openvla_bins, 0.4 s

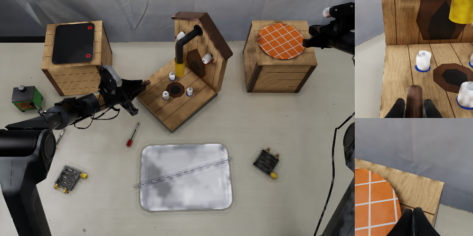R 397 -258 859, -30 -47 83, 94 -32 16, 0. L -113 -99 898, 77 -36 52, 59 72 -37, 12. Camera 852, -1 -45 -89

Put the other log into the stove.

128 128 128 128 128 128 0 71 155 86 129 117 102 0
